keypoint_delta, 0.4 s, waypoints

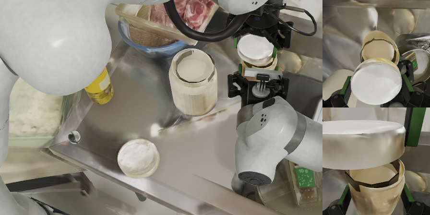R 162 856 604, 16 21 97, 99 0 -16, 87. L 145 761 591, 0 100 0, 92 0 -40, 88. Camera 891, -9 86 50, 99 11 0

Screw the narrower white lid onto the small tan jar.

R500499499528499496473499505 L500500500486500506514500494
